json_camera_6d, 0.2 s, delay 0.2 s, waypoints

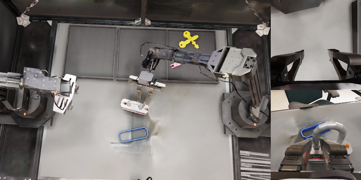R 25 61 974, -23 95 20, -97 -25 7, 12. L -256 41 975, 1 24 97, 25 -94 23, 48. Camera 1061, 0 -23 -97
{"right": {"position": [0.025, 0.061, 0.974], "rotation": [-0.116, 0.174, -0.978, -0.965, -0.253, 0.070], "gripper": 0.012}, "left": {"position": [-0.256, 0.041, 0.975], "rotation": [-0.967, -0.245, 0.070, 0.255, -0.939, 0.230], "gripper": 0.048}}

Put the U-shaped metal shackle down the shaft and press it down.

{"right": {"position": [0.025, 0.065, 0.991], "rotation": [-0.121, 0.177, -0.977, -0.964, -0.255, 0.073], "gripper": 0.000}, "left": {"position": [-0.257, 0.041, 0.976], "rotation": [-0.965, -0.250, 0.073, 0.260, -0.939, 0.224], "gripper": 0.049}}
